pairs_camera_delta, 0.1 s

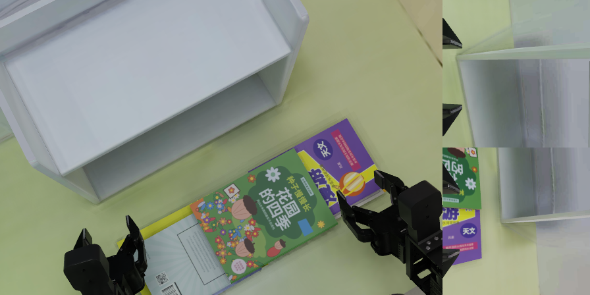R 221 65 945, -41 -55 73, 88 -44 17, 64. L -177 130 934, -19 -65 74, 96 -29 -1, 64. Camera 1086, 0 -21 -98

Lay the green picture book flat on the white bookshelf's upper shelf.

R: position x=-26 y=+1 z=+24 rotation rx=-1.3 ry=-4.1 rz=+0.7 grip=-1 | L: position x=+59 y=+9 z=+23 rotation rx=+1.8 ry=+3.3 rz=-4.2 grip=-2
